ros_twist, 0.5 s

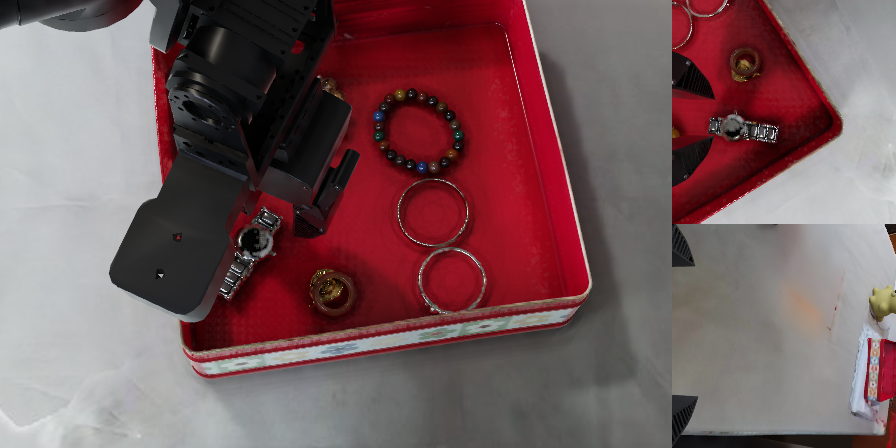R 376 -445 174, 77 28 -58, 36 -93 2, 94. L 386 44 45, 0 0 -100, 41 91 0, 31. Camera 145 3 718, 32 0 -95, 0 -100 0

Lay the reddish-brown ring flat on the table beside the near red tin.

right_twist: {linear: {x: 0.000, y: 0.000, z: 0.000}, angular: {x: 0.00, y: 0.00, z: 0.00}}
right_gripper: {position: 0.094}
left_twist: {linear: {x: -0.051, y: -0.036, z: 0.048}, angular: {x: 0.01, y: -0.01, z: 0.62}}
left_gripper: {position: 0.039}
